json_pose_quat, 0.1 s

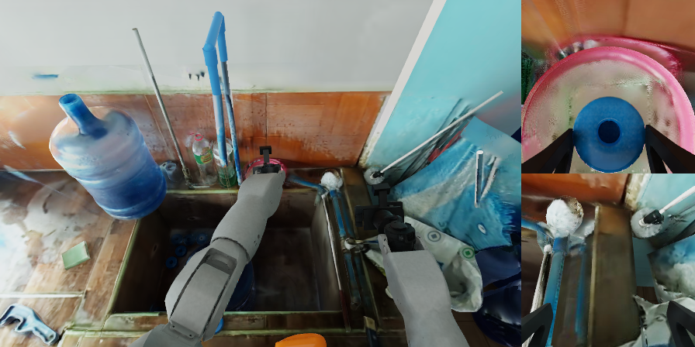R 590 -285 171, 79 -8 -61, 2 -99 16, 89. L 787 58 90, 63 7 -77, 11 -99 0, 56. Base. Camera 162 58 897, 61 2 -79, 1 -100 -2
{"right": {"position": [0.590, -0.285, 0.171], "rotation": [0.066, 0.895, 0.044, 0.438], "gripper": 0.089}, "left": {"position": [0.787, 0.058, 0.090], "rotation": [0.017, -0.939, -0.052, -0.338], "gripper": 0.056}, "base": [0.000, 0.000, 0.000]}

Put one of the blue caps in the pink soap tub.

{"right": {"position": [0.590, -0.285, 0.172]}, "left": {"position": [0.792, 0.055, 0.086], "rotation": [0.019, -0.938, -0.048, -0.343], "gripper": 0.050}}
